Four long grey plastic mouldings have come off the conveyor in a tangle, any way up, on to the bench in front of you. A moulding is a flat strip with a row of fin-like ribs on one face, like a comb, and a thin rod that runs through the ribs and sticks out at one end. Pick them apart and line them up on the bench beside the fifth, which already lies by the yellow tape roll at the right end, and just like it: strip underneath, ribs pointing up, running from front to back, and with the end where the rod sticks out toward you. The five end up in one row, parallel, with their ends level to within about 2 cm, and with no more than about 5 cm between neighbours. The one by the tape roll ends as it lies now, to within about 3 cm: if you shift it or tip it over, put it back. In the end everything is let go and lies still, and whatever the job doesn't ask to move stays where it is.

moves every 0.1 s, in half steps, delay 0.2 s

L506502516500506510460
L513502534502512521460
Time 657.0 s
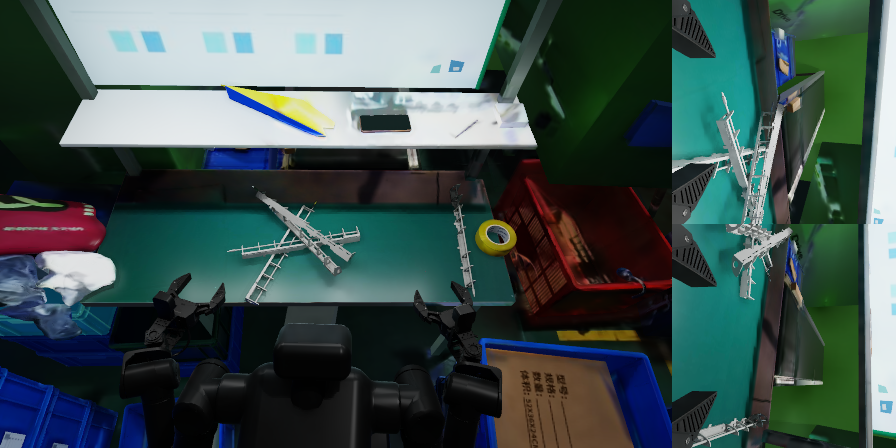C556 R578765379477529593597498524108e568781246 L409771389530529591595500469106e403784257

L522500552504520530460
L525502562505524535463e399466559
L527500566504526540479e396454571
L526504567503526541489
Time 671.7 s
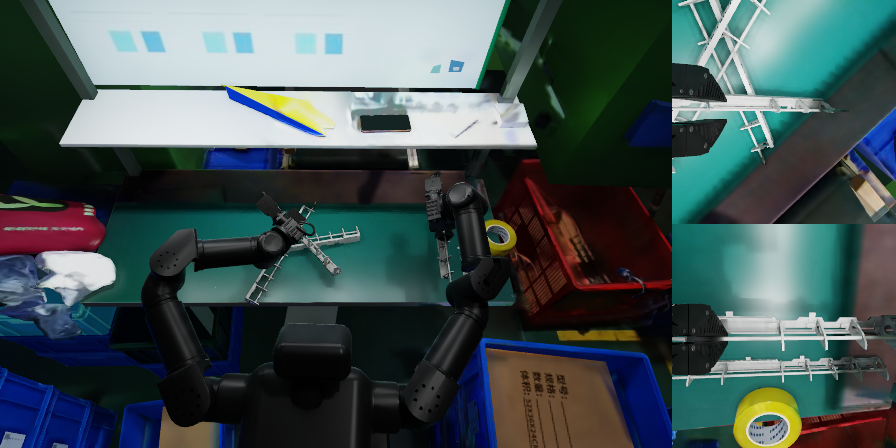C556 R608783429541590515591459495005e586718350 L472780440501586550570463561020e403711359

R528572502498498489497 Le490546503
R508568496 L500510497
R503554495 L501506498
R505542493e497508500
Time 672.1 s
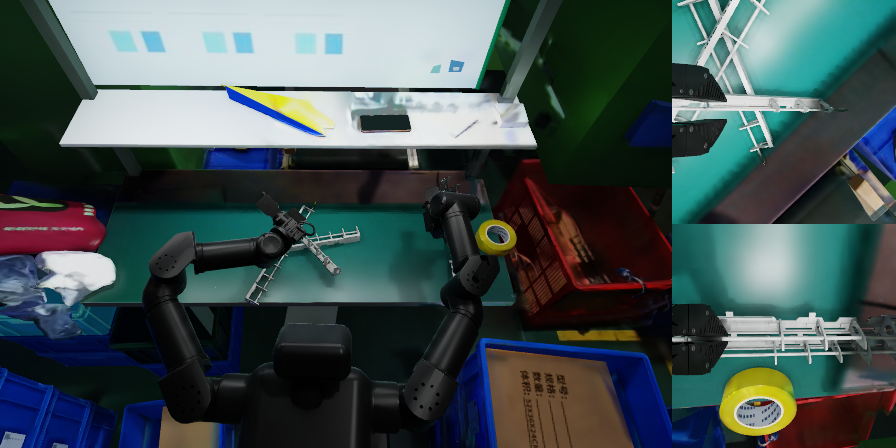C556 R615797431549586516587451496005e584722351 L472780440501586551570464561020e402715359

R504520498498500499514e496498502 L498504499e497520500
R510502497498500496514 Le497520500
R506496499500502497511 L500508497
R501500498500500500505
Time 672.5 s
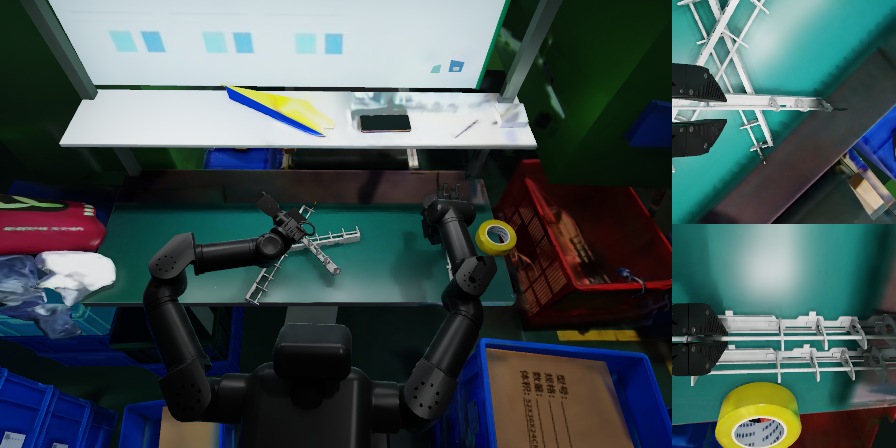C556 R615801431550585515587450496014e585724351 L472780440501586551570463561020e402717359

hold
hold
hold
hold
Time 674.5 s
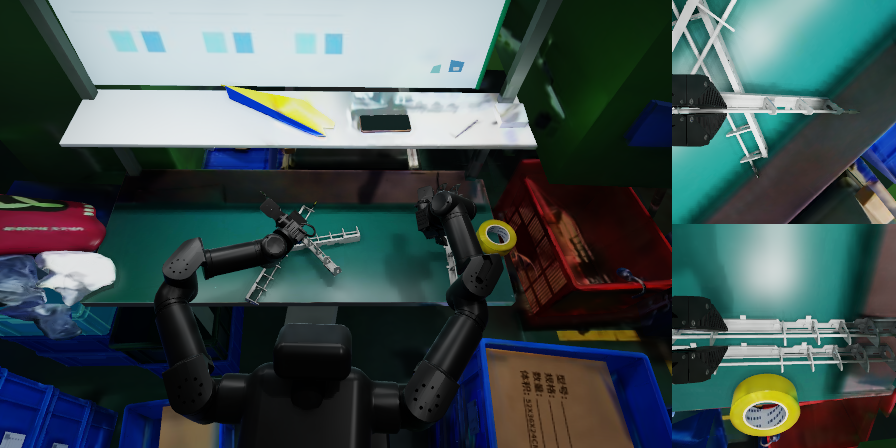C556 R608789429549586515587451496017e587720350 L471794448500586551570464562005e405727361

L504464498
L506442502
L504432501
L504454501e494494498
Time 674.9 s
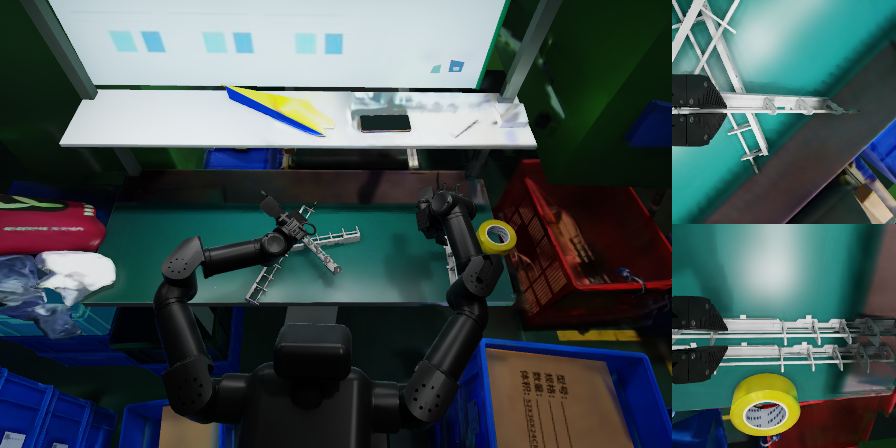C556 R608789429549586515587451496017e587720350 L471789447499587550570465562005e405725361

Re500488500 L504480501e497506498
Re500488500 L504502498
R504496501
hold
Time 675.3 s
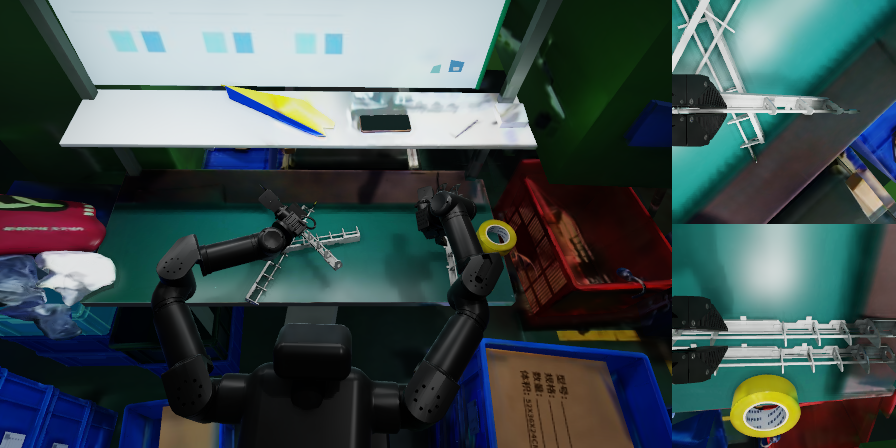C556 R608789429550586515587450496017e587719350 L472783447499586551570464562005e404724360

hold
hold
R484492501500492500513 L507496497500512500496
R470484501497482500513 L515492493499524502496
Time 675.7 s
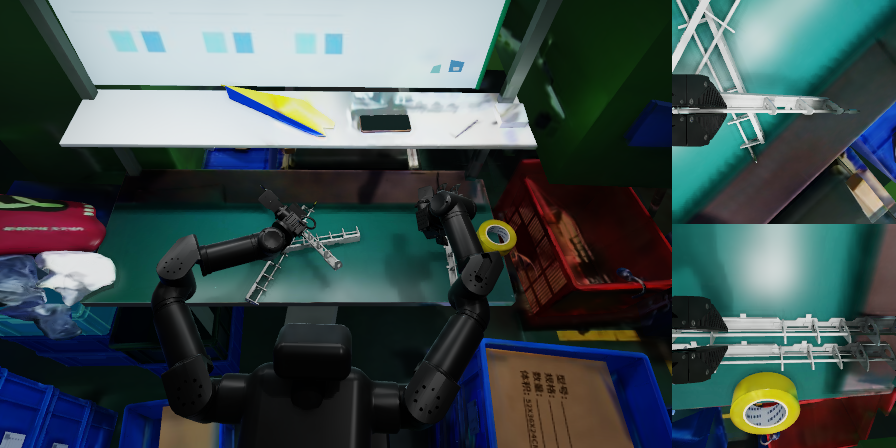C556 R608789429550585515587450496017e587718350 L472783447500586551570464562005e404724360

R454474502496470502510 L516482492500534503496
R447464502499466502500 L524476490502542504496
R440456502500462503500 L523476489501546506496
R436456501498458503500e519456484 L523476489501548506496e484492491
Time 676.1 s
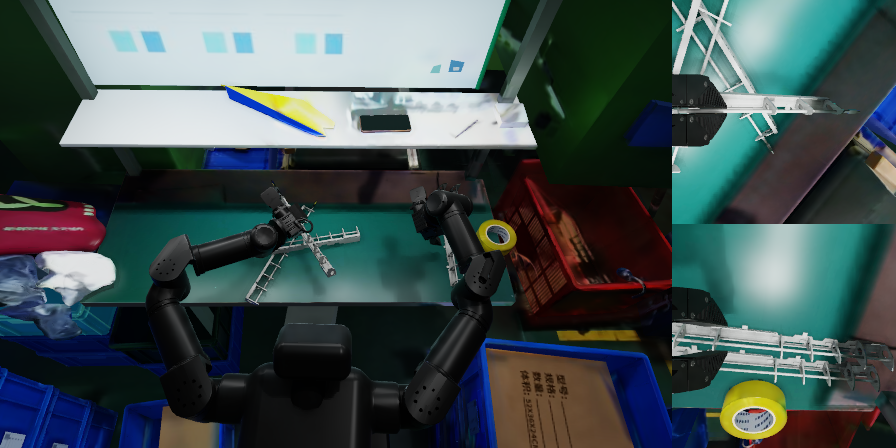C556 R600784429546586522586451513029e589715348 L476781445510587549584466543005e400722359

R434452502498456503500e513446485 L519476491504546505496e489496495
R442444503498456499500 L523478492503546502496
R441446500499458502500 L524478490502546504496
R437446499499456502500 L522472493505546506496
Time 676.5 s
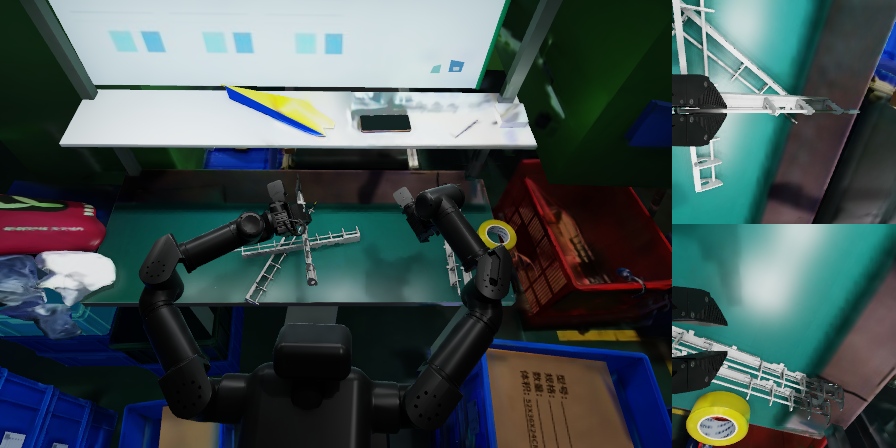C556 R586776429534588532579455540029e593708345 L482778441524587543595469509005e398719357

R440446499497456500500 L524476490507548505496
R438448498497458500500 L524478490505548503496
R438448498499458502500e509434467 L524478490504548505496
R441448497499456502500e507432463 L526474491505546503496e547482516
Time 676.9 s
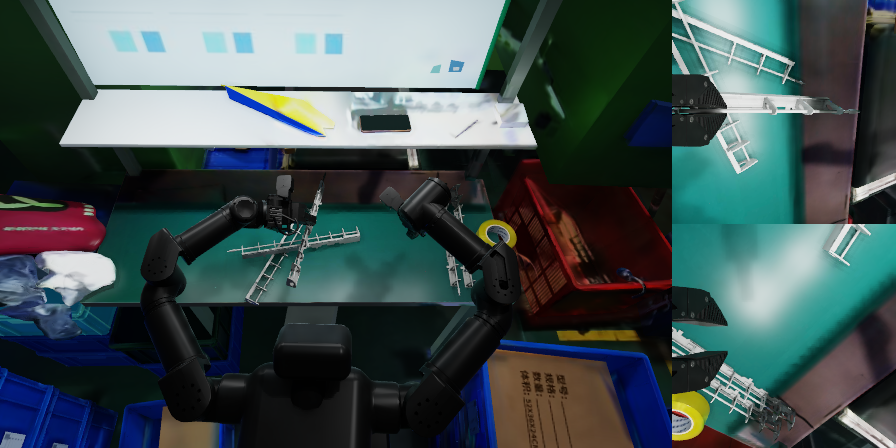C556 R570765428518590539562459567029e595697340 L488773438537586534591473469005e403714359

R447446499500458500500 L523474492506546502496e548484515
R445450498500458500500 L528476488504546501496
R441454497497458500500 L529474486506548502496
R441456497497460500500 L531470488507548500496
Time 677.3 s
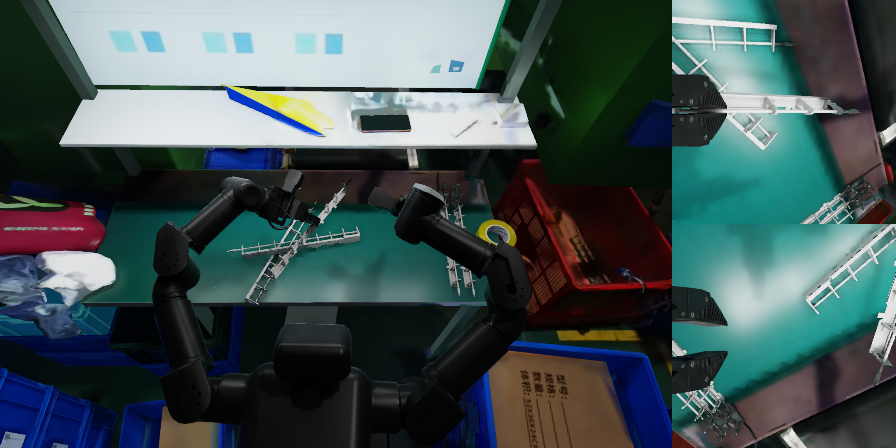C556 R559756428505591541541461582029e596688335 L492770436544586524578476442005e411710361

R438458500499458502500 L529474486506548502496
R437460502498458503500 L529478486506548502496
R442468503498462503500 L526480487507546500496
R445472505499464502500 L523484489507544500496
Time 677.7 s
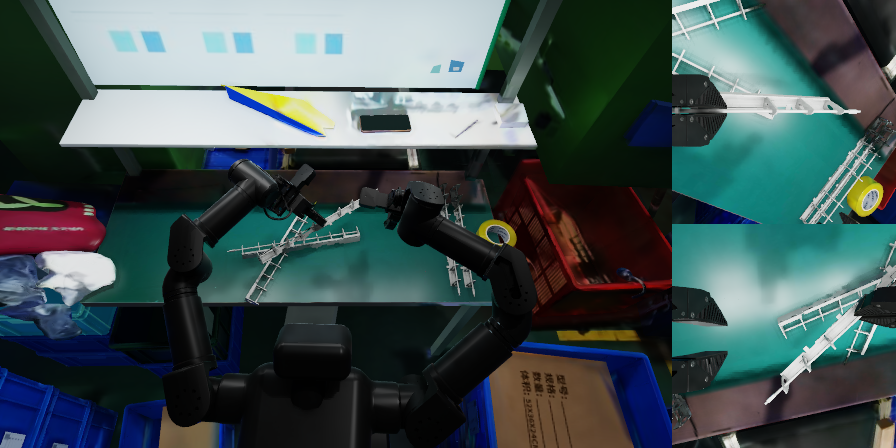C556 R545748427490592537514464592029e596684332 L498765433551585509551479416005e420705362

R449486506499468502500 L521486488506540502496
R454496509499474502500e491518523 L520486489506536502496
R462514512497480500500e490524527 L515488493504528501496
R465528515498486503500 L512490496503524500496e521514505
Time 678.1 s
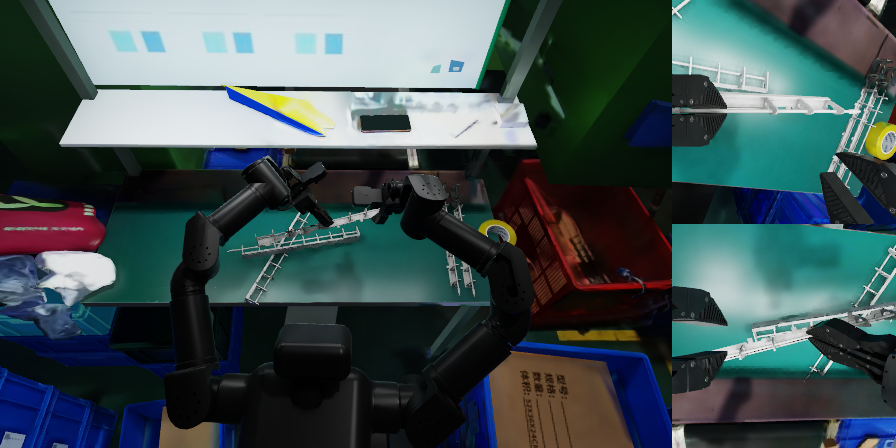C556 R534744428480592533491465593029e594684334 L503761429552585496521483404005e427703363

R483522507499494502500 L506494499503514500496e512514504
R493508503 L510498497
L504500498
hold
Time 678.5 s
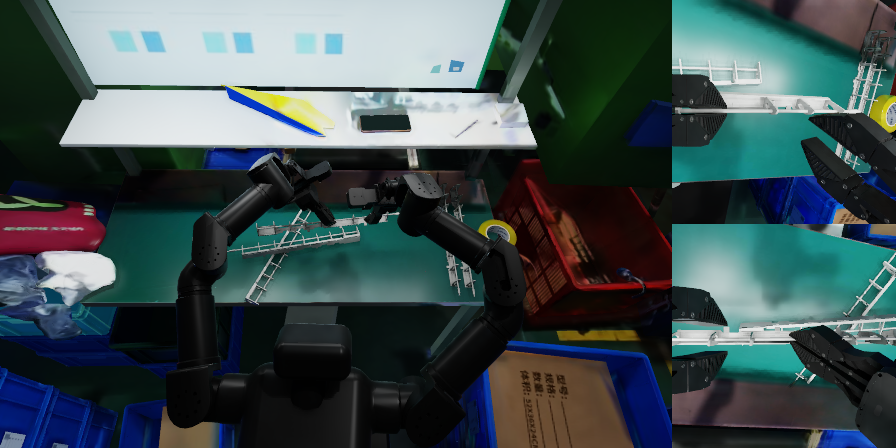C556 R531748430478592531487466593029e593687336 L504761429551585493513484402005e430704363

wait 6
R495520507
R491542513
R491552513499500502500
R491552513
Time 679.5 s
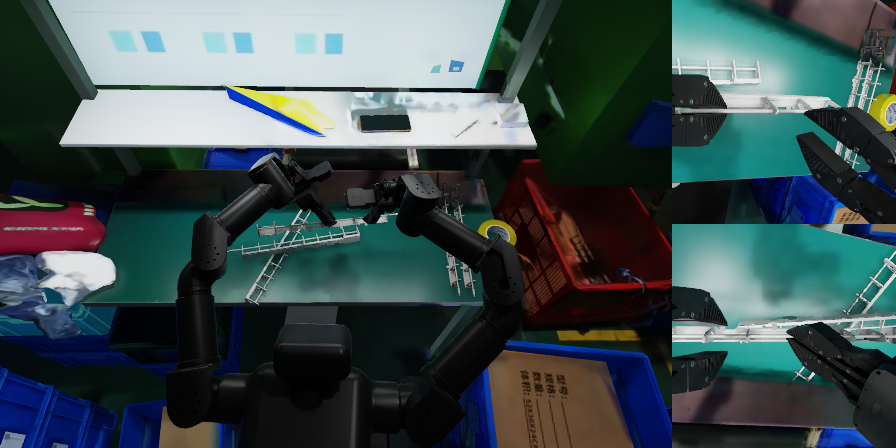C556 R529752431478592532487465593029e592688338 L504761429552585493513484402005e429704363

R494544513
R494536508
R499520504497500500471
R500508500497500500471
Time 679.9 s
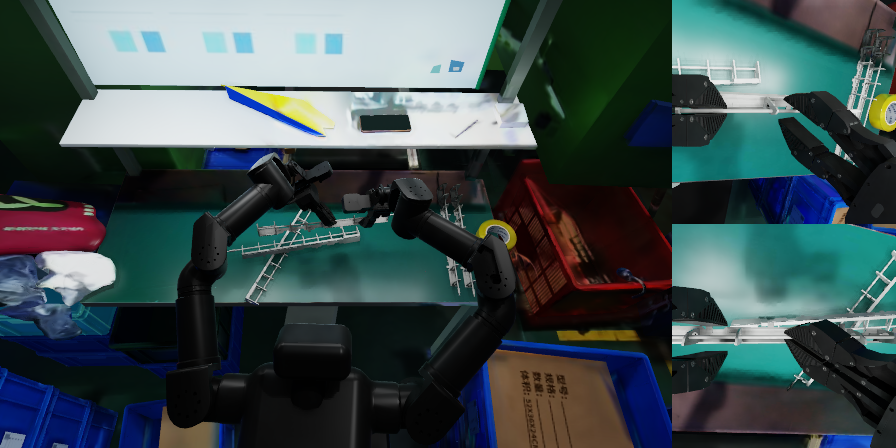C556 R527759434477592532487465593029e591691340 L504761429552585493513484402005e429704363

R502502501500500500480
hold
hold
hold
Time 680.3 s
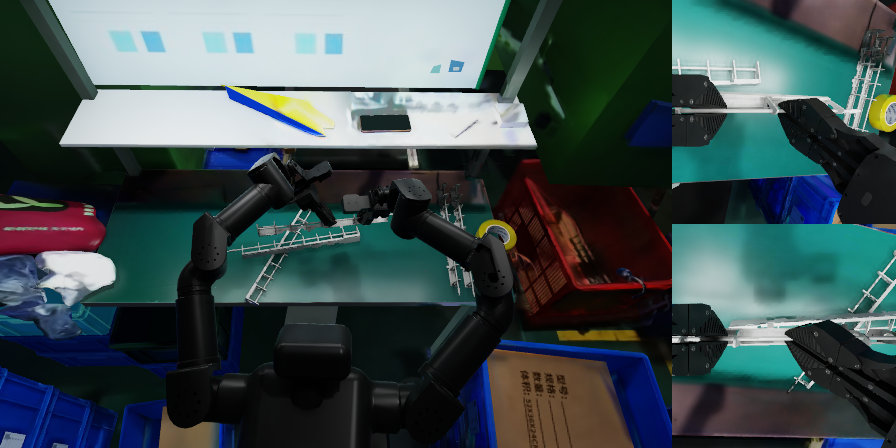C556 R527760434477592531487465593005e591692341 L504761429552585493513484402007e429704363

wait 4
L500498500500500500526
L500498500500500500526
L502500501500498500521
L500500503500498500508
hold
hold
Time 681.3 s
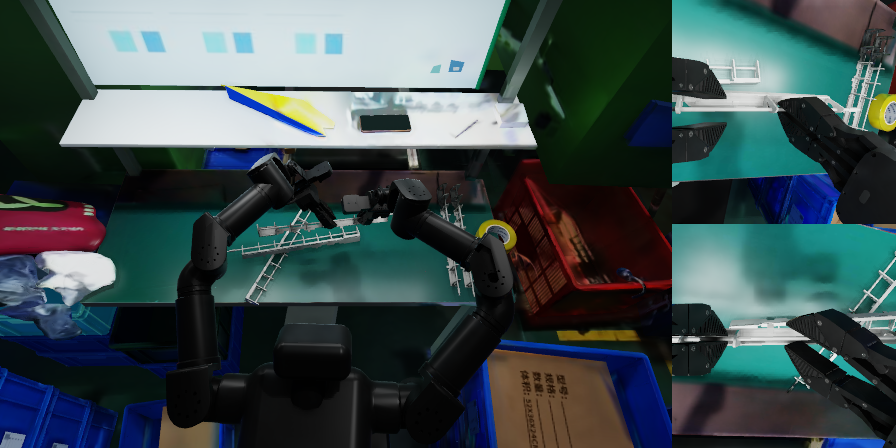C556 R527760434477592531487465593005e591692341 L504760429552585493513484402029e429704363

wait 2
L488482504
L478464504
L457442509
L440434512
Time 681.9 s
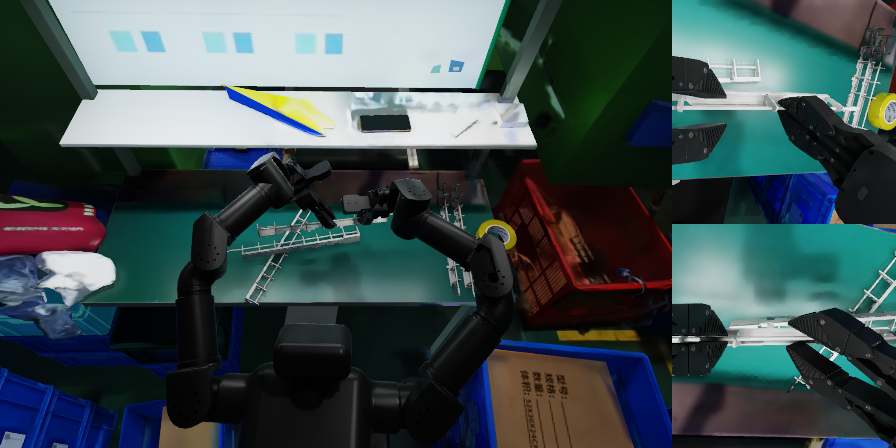C556 R527760434477592531487465593005e591692341 L502756429552585492513483402029e427702362

R517506497497512500496 L414476510500496497500
R533512492496524499496 L397522507499494494500
R549514490494534498496 L386552502496492495529
R558516487493538500496 L396558495493494495529e407546486
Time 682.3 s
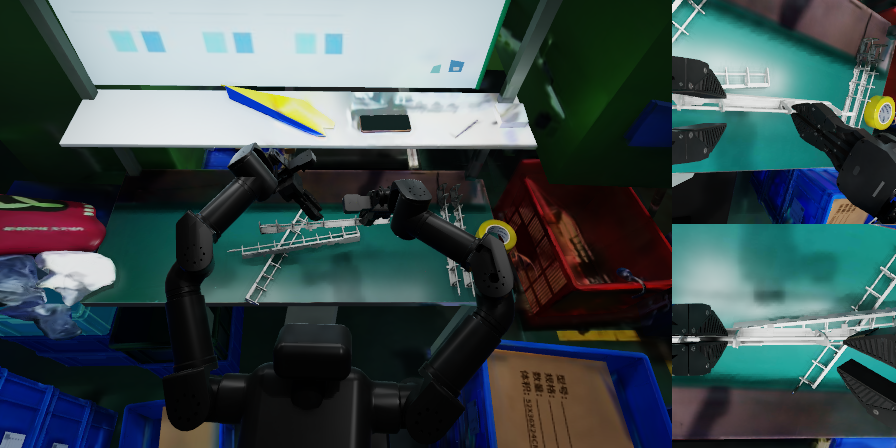C556 R531762433480593531496467594005e591692341 L486752431554584493515483403029e418701360

R564514486492544501496 L397558493493494495521e418552484
R573514488492548501496 L396556495493494493508
R566512486492546501496e509520501 L399554497496496492500
R569514485492546504496e510526503 L396558497496494495500
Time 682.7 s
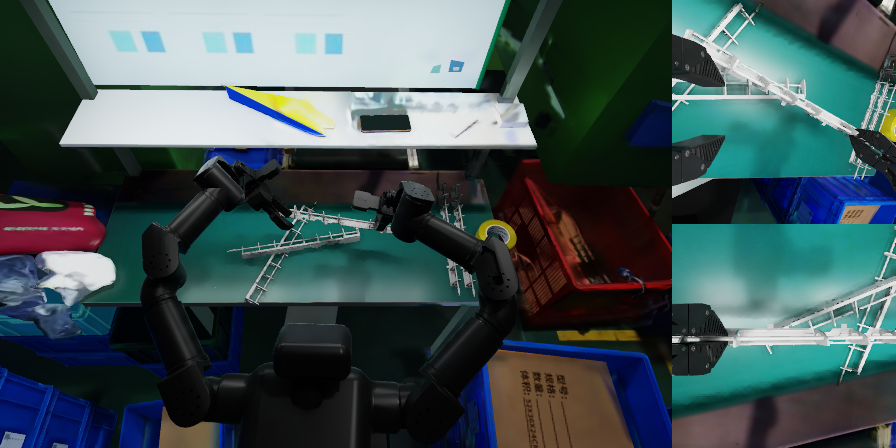C556 R544765430490595530526474593005e593693340 L465763430557582493518478404057e401709357

R565516485493546507496 L399564497495492497500
R568514487491548506496 L406564497496492495500
R570512488491548506496 L426568497495494497500
R568514487494548505496 L442570495495494497500
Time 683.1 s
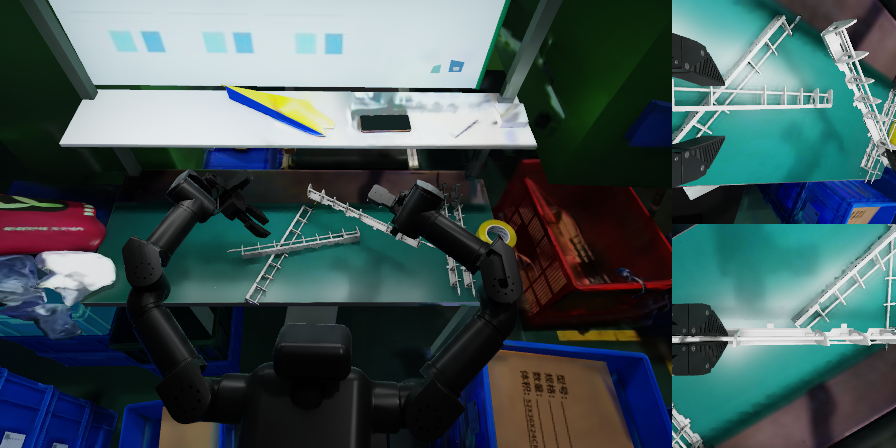C556 R560769427497597526558480579005e595696340 L445775430561579493521475405058e391717353

R568516487494548508496 L479562495e491544496
R566518486493548510496 L498556496e495540497
R570520488496548509496e508516499 L512528496
R566522486495548511496e509508494 L504510498
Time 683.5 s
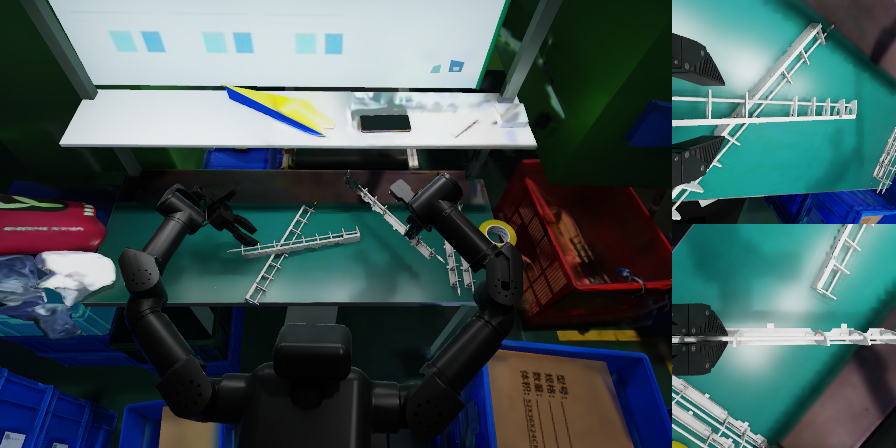C556 R574771423502598522582486555005e596701341 L439787429562578493523473407058e388723352

R578524487496550509496
R578530487496550509496
R575544484497550510496
R572552485499548509496
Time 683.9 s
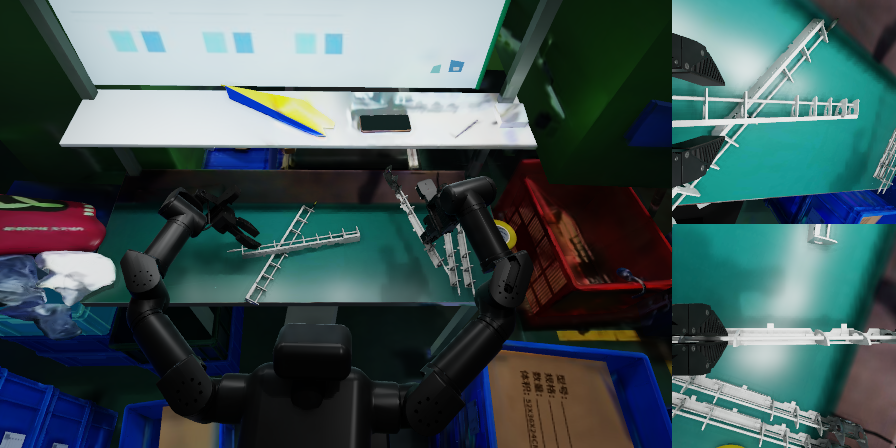C556 R588776420501598518597495524005e599705339 L439789429562578493523473407058e388725352

R560574484498536506496e527524480
R543586489498526503496e522526483
R523580489497512500496
R509570494
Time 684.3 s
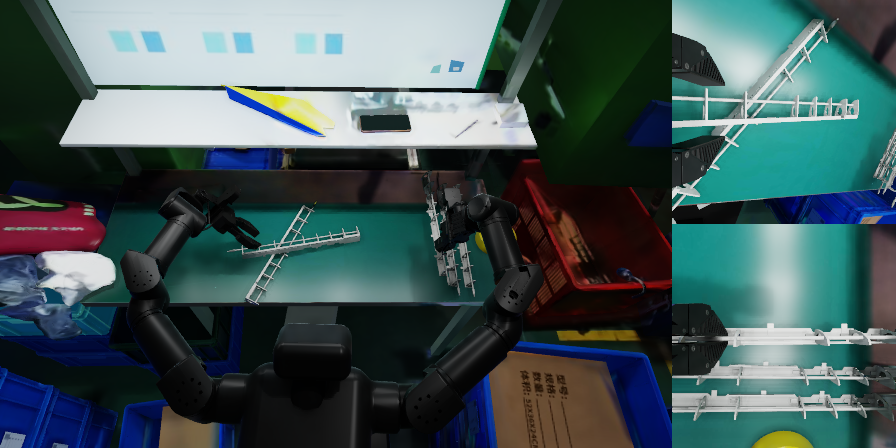C556 R600791419501598518600500496005e603711336 L439789429562578493523473407058e388725352

R500554497
R500542497
R501524498498500499514
R502510497498500499513
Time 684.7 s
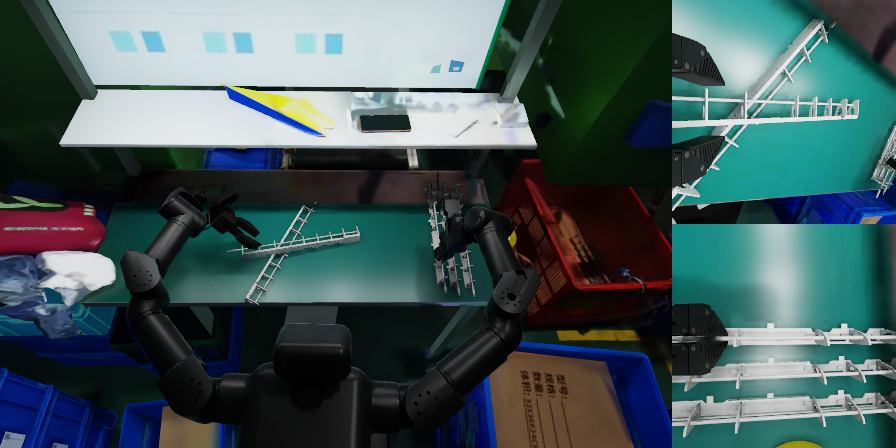C556 R600800418500598518600500495005e604714336 L439789429562578493523473407058e388725352

R500502500500500500510
hold
hold
hold
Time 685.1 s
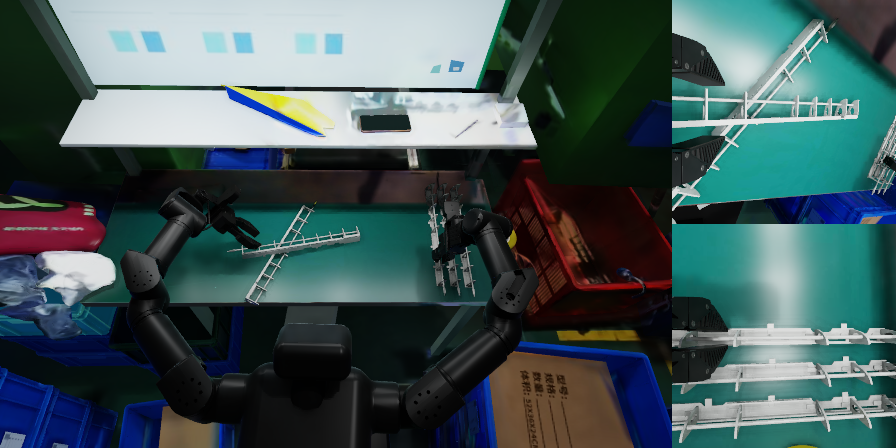C556 R600801418500598517600500495016e604715336 L439789429562578493523473407058e388726352

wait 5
R502484497 L514518498
R502470494 L530536496502500501500
R499452494 L537544492
R497442493 L540542492
R498442496 L533536494
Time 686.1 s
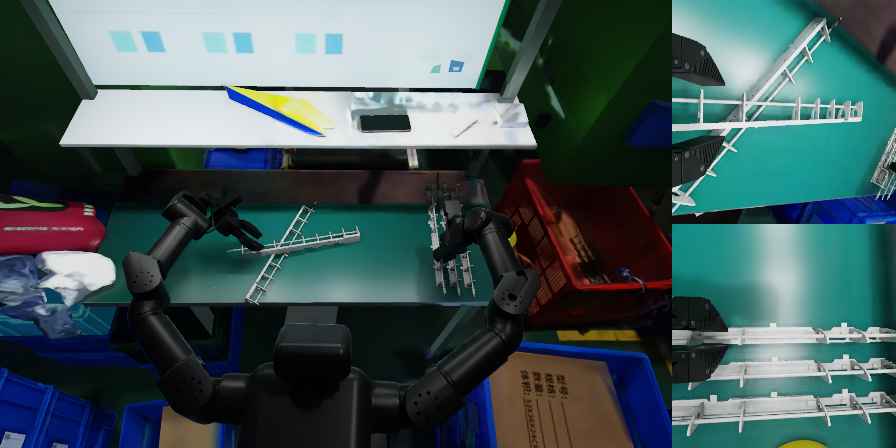C556 R600795416501599517600500495016e605713335 L444795429562578494524475406058e389728352

R500446497 L526528494
R500468500 L517514497500500500464
R502488501 L510504497500500500464
L506498499498500499473
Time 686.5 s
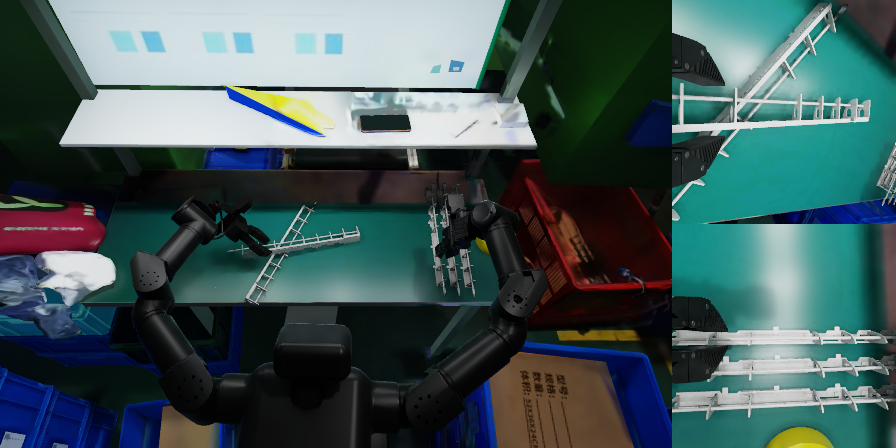C556 R600787416501598517600500495016e605710334 L448800428562579494524475406044e390730353

L503498500498500499486
L503498500500500500486
L503498500500500500486
L503478500
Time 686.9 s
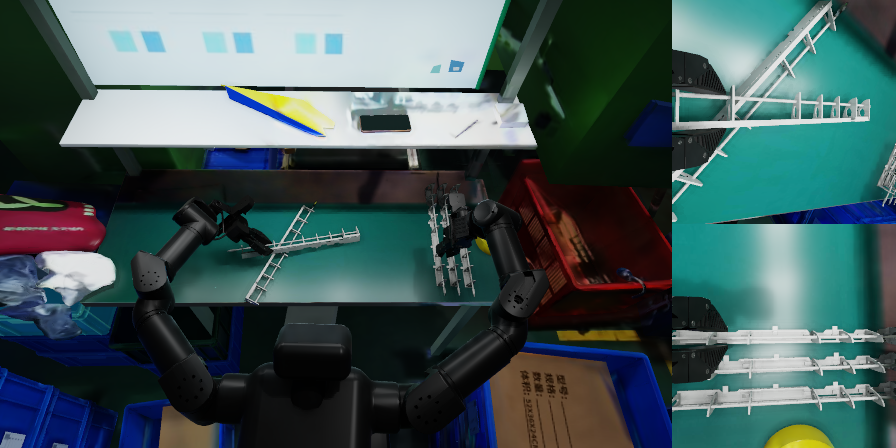C556 R600787416501598517600500495016e605710334 L448800428562579494524474406037e390729353

L500456500
L502434501
L502426501
Re498488499 L503450502
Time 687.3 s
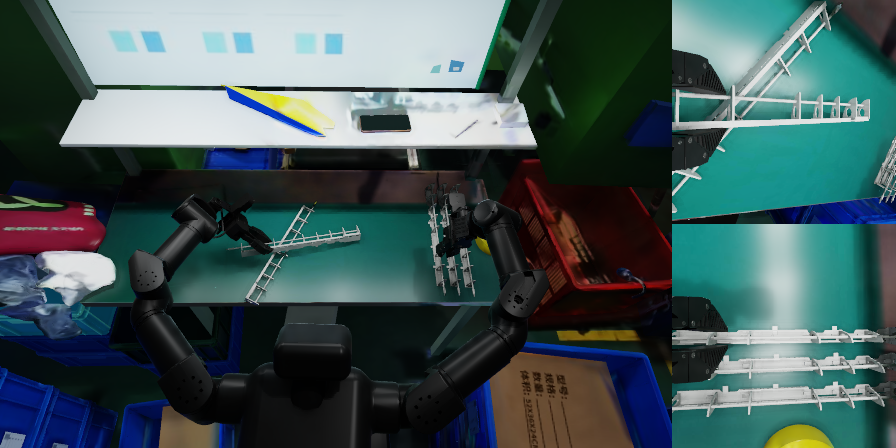C556 R600787416501598517600500495016e605709333 L448794427561579494524474406037e389727352

Re498488499 L503480502e498502499
Le500510500
hold
R496498502
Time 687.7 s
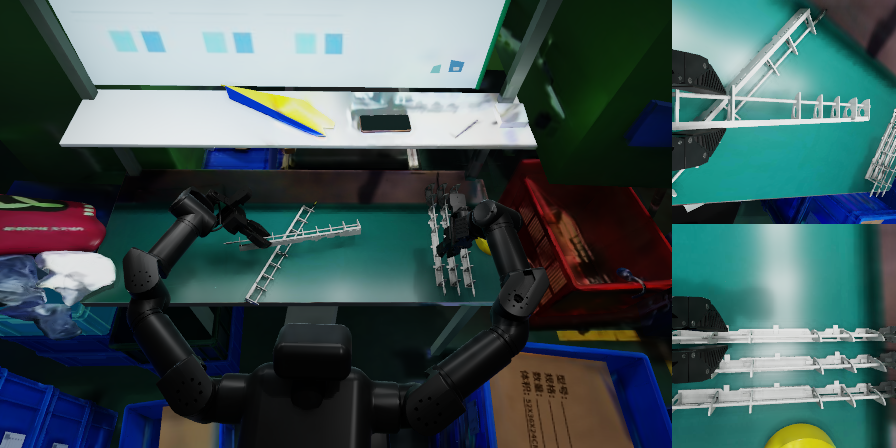C556 R601787415501599517600500495016e605708333 L449788428562579494524475406037e388725352

hold
hold
hold
hold
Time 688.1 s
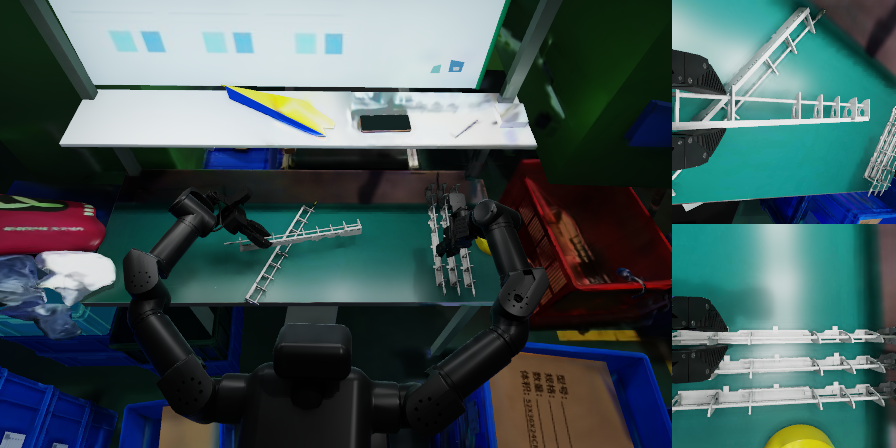C556 R600787415500598517600500495016e605708333 L449788428562578494524474406037e388725351

R489494502502506501514 L510494500510502503490
R479486502502514501514 L522490501520502507490
R472480502502520504511 L536480498532504510490
R467476501503524507500 L546474498539506511490
R460470501504528508500 L552470493542510513490
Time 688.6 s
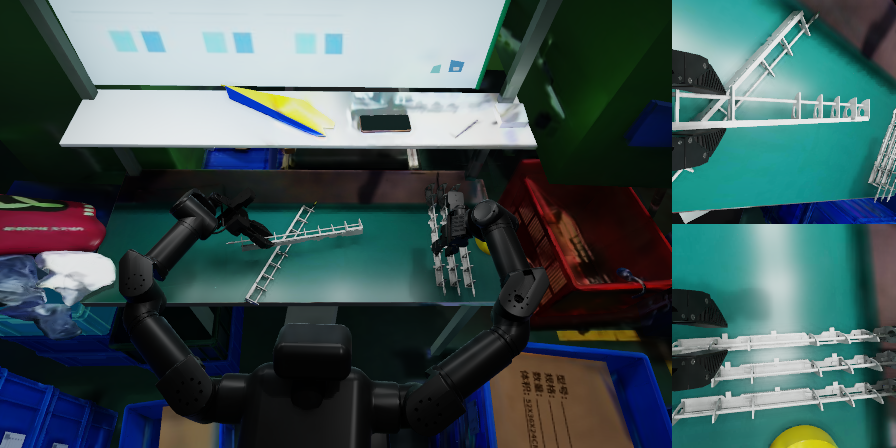C556 R596784416501598519599502486029e606708332 L452787428558582505525489404037e384724349

R456466500504530508500 L555472492544510514490
R450462498504530508500 L556470493545510512490
R448462500504532508500 L555472492544510514490
R446460501504532508500 L555472492544510514490
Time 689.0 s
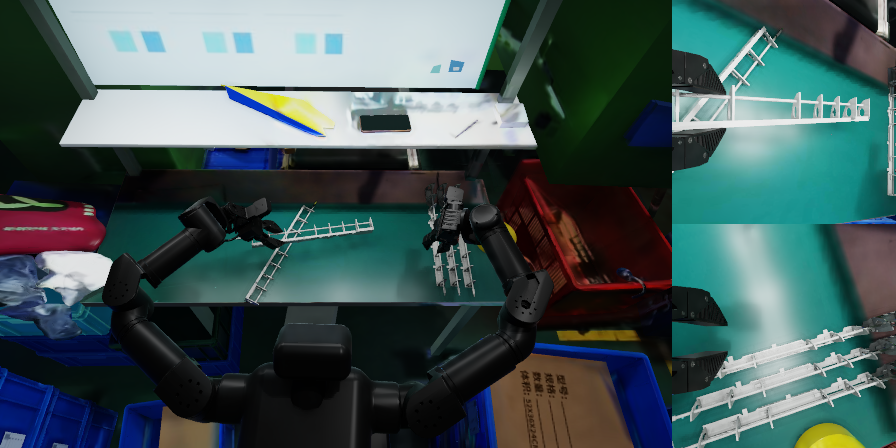C556 R587777417500598521593508464030e609707328 L462782428550581529519522404037e379723344

R446458501504530508500 L555472492545510512490e495512497
R444454502504530508500e503506495 L552474493545510512490e500516500
R446454501507532507500e502508501 L557478489544510511490
R443458501506530509500 L557478489542510513490
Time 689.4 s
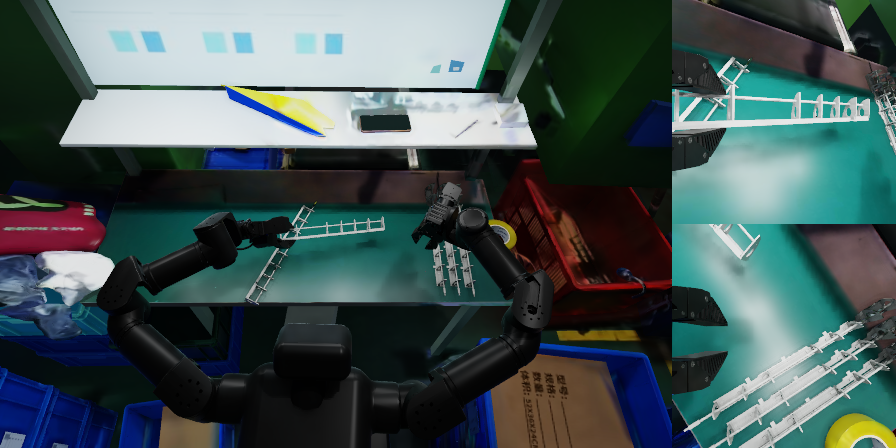C556 R576769417501597524581513443030e610706327 L472776429544573553510554417037e378723343

R444460499504530508500 L558482487542512513490
R443456504506532509500 L558480487544514514490
R442454503506530509500 L557482489542512513490
R443456504505530506500e478500528 L557480489542512513490
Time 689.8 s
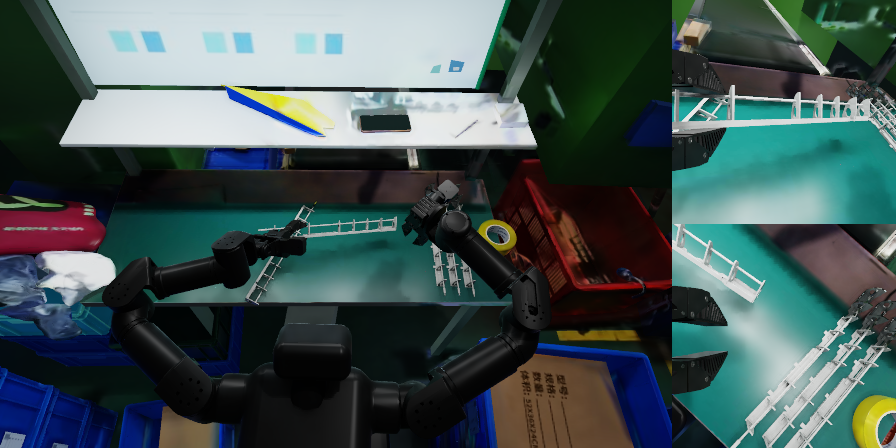C556 R565761417501596527563521425030e608705329 L482771428542556572499579439037e381724346

R440458504505530506500e473502535 L556480491542512513490
R439464503506530509500 L557482489542514513490e533514526
R443464504506530509500 L554482489542514513490e536514525
R445464505504530508500 L553490488541512512490
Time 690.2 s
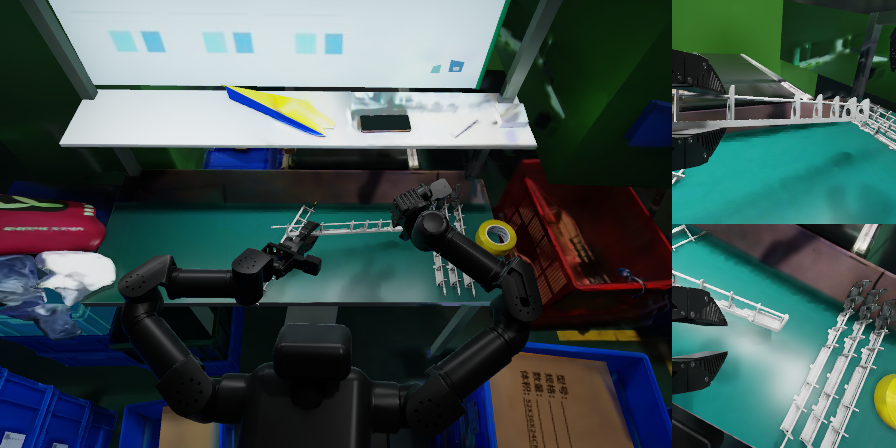C556 R554752418502595530542526413030e603703335 L493764428544533583487594470037e387725351

R447466506505528506500e452488540 L554488489542514513490
R451474510505526506500e454486534 L552486493542514513490
R454484509504524508500 L544486497541512512490
R463492511504522505500 L538488498535510510490
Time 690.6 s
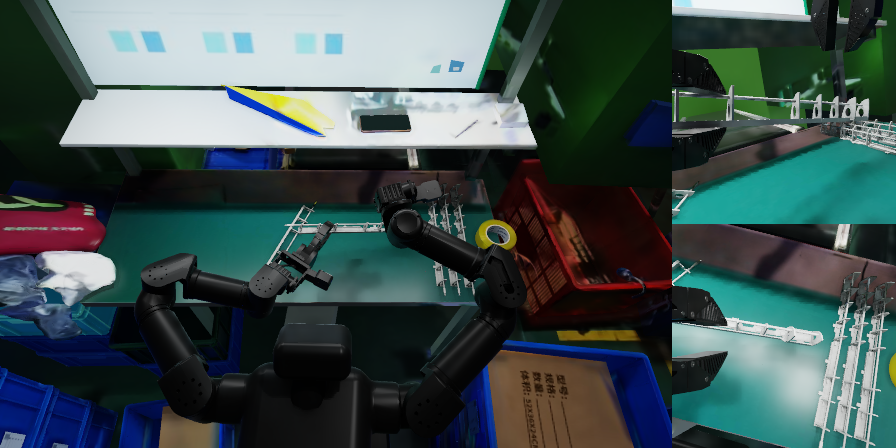C556 R543746419504594532518531407030e593700342 L505759426552507585477597506037e396726356

R469500512502520504500 L536488498530508509490
R481514513502514501500 L530488499526508509490
R490524515502508501500 L524490500523508506490
R496520509 L512494504512504504490
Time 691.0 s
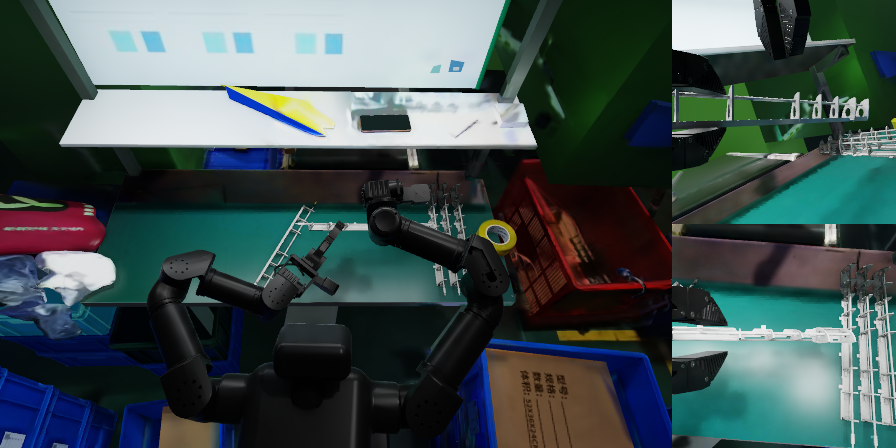C556 R537746421506594534506533406030e587698346 L511757425557494582473593526037e402725359

R499510504 L504500501
hold
hold
hold
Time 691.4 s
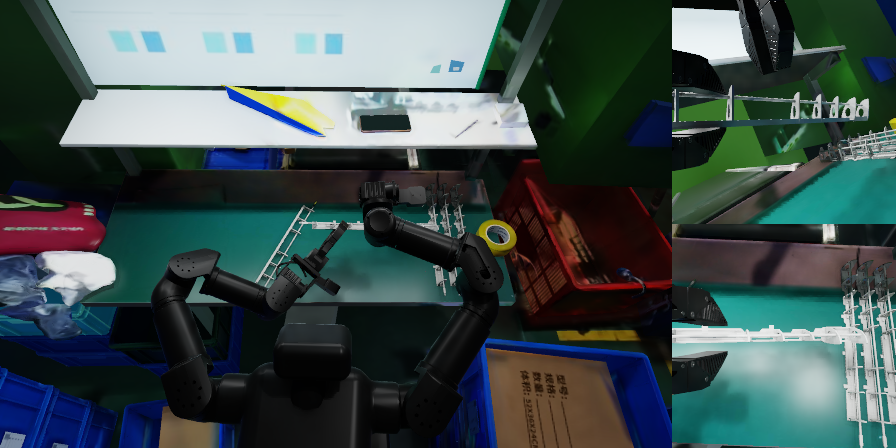C556 R537748422506594533505533406030e586699348 L513756425558490581472591531037e404725360

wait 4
R504518508
R506538516498500499500
R507550515
R505550513
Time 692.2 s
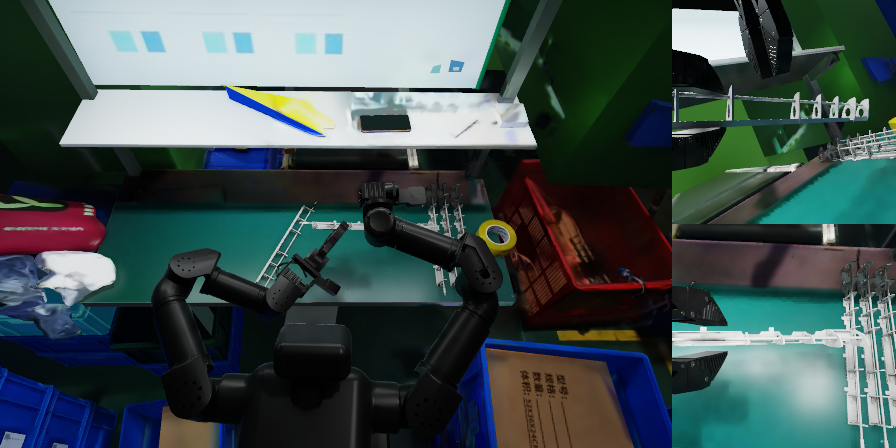C556 R537752424506594534505533406030e585701348 L513756425558490581472591531037e404725360

R505542511e499538509
R503534510e500536507
R499522502497498500471
R498508499497498500471
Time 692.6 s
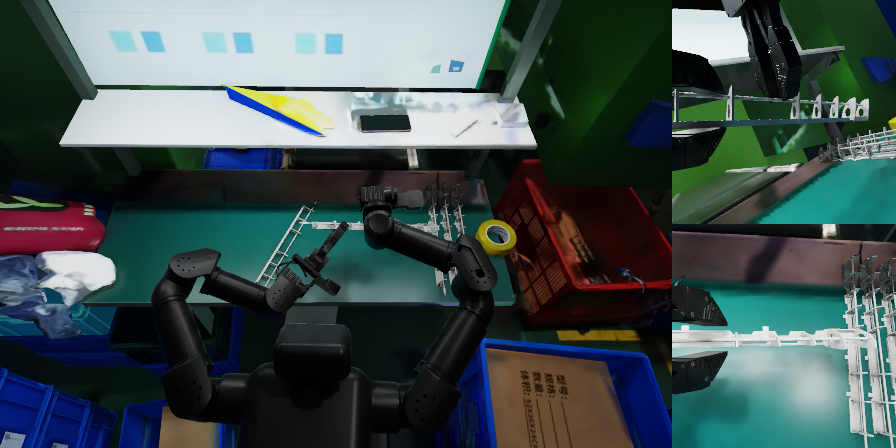C556 R538760427507594533505533406030e585706350 L513756425558490581472591531037e404725360

R500498500500500500479
hold
hold
hold
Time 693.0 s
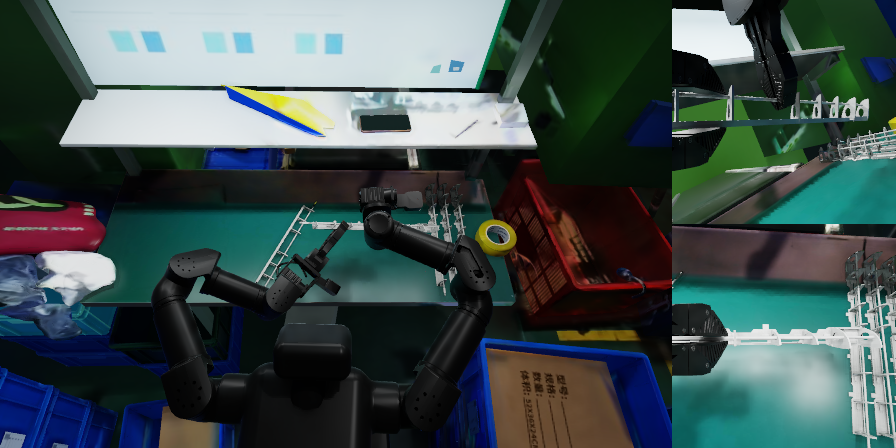C556 R538761427506594533505532406005e585708350 L513756425558490581472591531037e404725360

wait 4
L499500502500500500522
L499500502500500500522
L500500500500500500518
L500500500500500500507
hold
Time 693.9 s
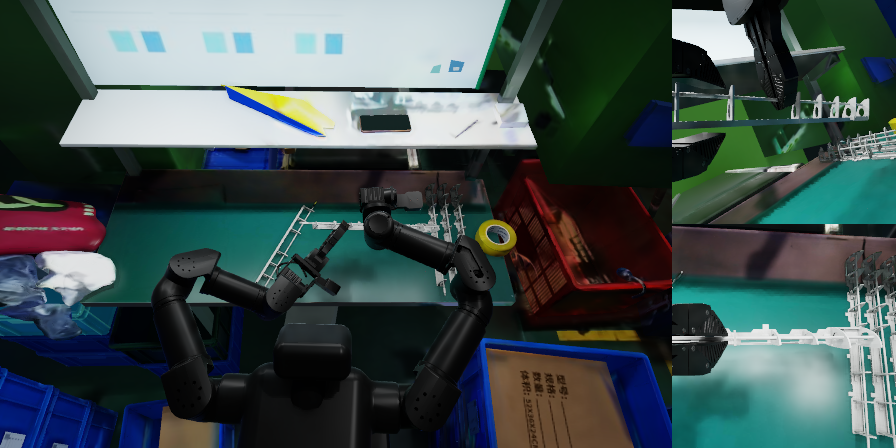C556 R538761427506594533505532406005e585708350 L513756425558490581472591531056e404725360

hold
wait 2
L486504482
L474506464
L455514443498500506500
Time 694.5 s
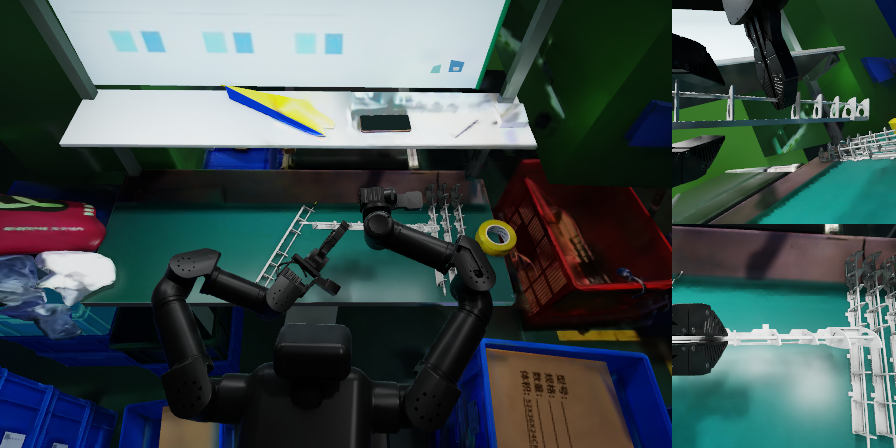C556 R538761427506594533505532406005e585708350 L512756424558490581472591532058e403724360

L441516431499502512500
R514508505498488499496 L435526449496504529500
R529516511495478497496 L435536474496504544500
R547522516493468493496 L437526489498506548469e468392462
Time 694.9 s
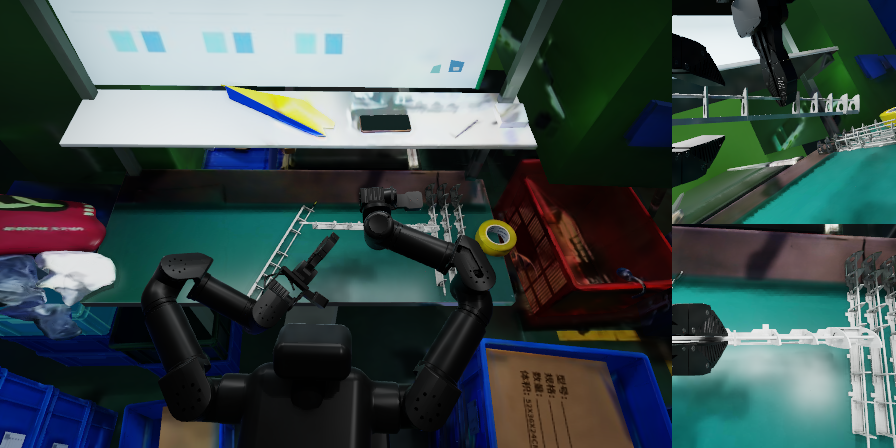C556 R538761427506594533510532406005e587708349 L501761413560498580463588530058e397717356

R557524521493460490496 L439526493497506549469e474394454
R565522522493458490496 L436522496497504549477
R570522523493458490496e530526482 L440520494497506549491
R570522523494456488496e522526486 L442520495497506549500
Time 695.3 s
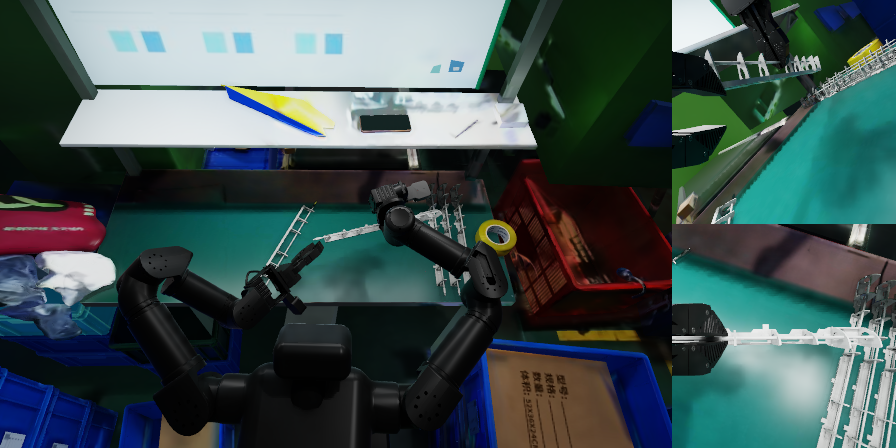C556 R548765431503596529539526412005e593711345 L489767411560522577436570530029e393696348

R568524521495456489496 L439520496497506549500
R569520524496456488496 L440520494498506548500
R573520525498456486496 L438520498500504549500
R570520525500456486496 L438522498497506549500e527448463
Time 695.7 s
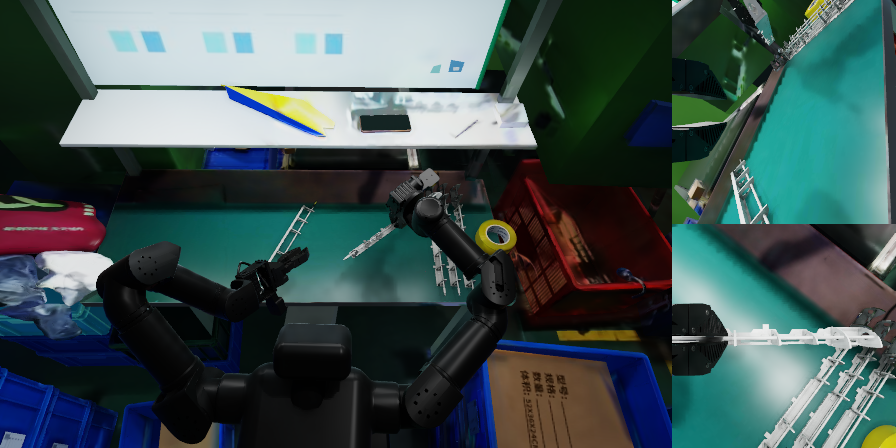C556 R561769436502596527570518430005e596713343 L477772409552544573417545532027e397678339

R569522524500456486496 L440522499497506549500e525458469
R569526524500454486496 L440522504498504548500
R569528524503456485496 L443526501498506548500
R567536523505458486496e459496527 L443528504498506548500
